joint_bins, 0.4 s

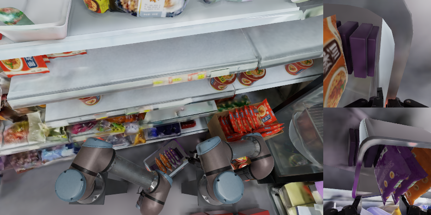R joints 16 35 85 -169 -62 -130, 271 -295 302, 30 70 -65, -77 58 26, 65. L joints -22 41 59 -160 -71 -158, 124 31 191, 48 32 -82, -64 76 -8, 5. Camera -11 -29 1934, 41 -1 -91, 1 -100 2

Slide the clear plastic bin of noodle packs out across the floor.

128 129 127 129 127 127 189 125 127 124 135 124 121 0
